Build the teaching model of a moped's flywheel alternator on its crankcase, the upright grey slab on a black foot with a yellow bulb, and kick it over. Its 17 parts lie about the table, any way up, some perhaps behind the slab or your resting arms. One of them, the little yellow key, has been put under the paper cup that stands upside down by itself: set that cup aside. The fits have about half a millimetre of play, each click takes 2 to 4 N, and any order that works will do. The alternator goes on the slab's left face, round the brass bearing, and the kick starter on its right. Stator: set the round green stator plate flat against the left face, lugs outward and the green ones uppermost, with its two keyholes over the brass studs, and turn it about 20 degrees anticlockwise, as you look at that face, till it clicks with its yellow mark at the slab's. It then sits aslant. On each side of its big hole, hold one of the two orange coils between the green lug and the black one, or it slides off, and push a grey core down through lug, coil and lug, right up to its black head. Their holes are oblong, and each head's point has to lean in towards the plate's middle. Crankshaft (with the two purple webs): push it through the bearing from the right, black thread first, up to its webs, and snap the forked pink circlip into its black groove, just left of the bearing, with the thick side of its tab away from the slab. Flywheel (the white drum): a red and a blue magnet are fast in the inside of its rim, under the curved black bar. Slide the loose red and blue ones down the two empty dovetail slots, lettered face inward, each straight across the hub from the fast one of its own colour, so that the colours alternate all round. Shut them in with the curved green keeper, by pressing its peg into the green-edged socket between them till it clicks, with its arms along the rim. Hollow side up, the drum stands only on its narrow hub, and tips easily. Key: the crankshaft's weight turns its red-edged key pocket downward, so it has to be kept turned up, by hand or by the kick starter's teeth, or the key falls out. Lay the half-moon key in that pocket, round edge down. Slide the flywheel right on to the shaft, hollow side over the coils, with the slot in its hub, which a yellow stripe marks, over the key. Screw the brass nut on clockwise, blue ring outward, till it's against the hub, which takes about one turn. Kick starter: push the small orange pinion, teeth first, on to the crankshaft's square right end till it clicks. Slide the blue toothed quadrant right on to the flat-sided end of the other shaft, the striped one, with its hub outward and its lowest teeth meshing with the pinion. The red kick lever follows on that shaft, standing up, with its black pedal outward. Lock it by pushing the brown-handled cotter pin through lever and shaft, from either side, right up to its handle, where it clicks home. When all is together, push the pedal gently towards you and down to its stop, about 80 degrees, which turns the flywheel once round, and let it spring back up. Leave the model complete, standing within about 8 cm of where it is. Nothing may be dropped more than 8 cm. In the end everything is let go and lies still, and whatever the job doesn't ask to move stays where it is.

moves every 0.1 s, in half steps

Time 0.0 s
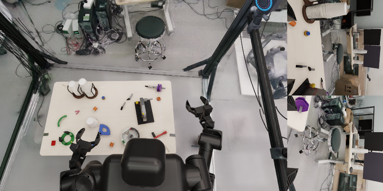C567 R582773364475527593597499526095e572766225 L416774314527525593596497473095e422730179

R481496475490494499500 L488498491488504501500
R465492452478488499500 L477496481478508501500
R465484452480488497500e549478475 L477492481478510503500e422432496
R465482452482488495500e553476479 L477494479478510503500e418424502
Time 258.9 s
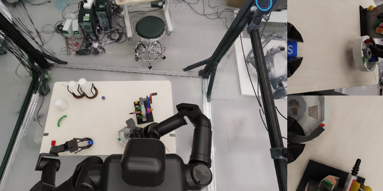C567 R477810316476589538585500553014e567721312 L402818296579556524522511403027e380739223

R446480531500506500490e464512502 L489484523513508517490
R440494535502506500490e456524498 L486486527515508519490
R434498530502506502490 L486484529515506519490
R442514529506502504490 L484490535519508523490
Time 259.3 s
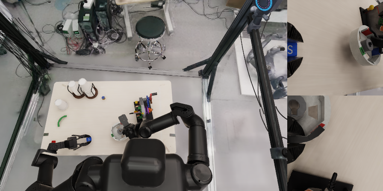C567 R466810323477589540587500550014e558724312 L399815302572564527514524404027e379736223

R450530527510500507490 L482496539523510527490
R473526515506500504490e487538483 L488494529515506517490
R492524504e501538482 L488494531515506517490
R496524504 L484500535519510523490
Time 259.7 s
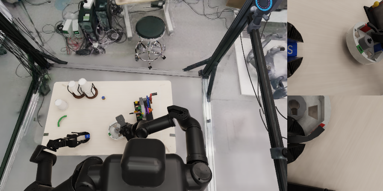C567 R461815325475587543587500550014e554730309 L396816307563572531504537407027e378735224

R498516504 L490494532515506515490
R498510500 L497494514531532518490
R496510500e505524486 L500500502549560527490
R498512500e507528484 L498496506556568531490
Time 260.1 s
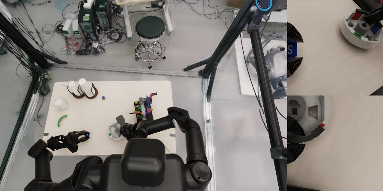C567 R461818325475587543586500550014e554732308 L396816309560574531470557424026e378738229

R500508500 L495490514560568529490
L497490514562572529490e499504516
L495490512568580534490e471452484
Re507516490 L494490500576594542490e456422462
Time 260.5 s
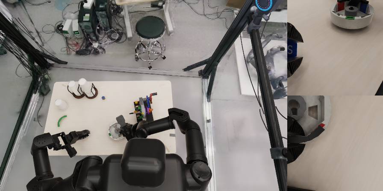C567 R460819325475587543587500550014e555734307 L394816312558573536440568459026e378738231

Re509520486 L501490490581608549490e457408450
L515486483585622549490e463410446
L531484476584626547490e473420452
L540490470574618542490e484440459
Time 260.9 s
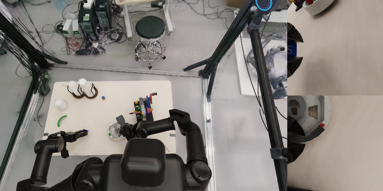C567 R460819325475587543587500550014e556737305 L392815314558573537419546536026e373727224

L532498470566602540490e494462470
Re507514490 L519502479560584535490
Re507516488 L507504486554572531490
L500516492531538518490
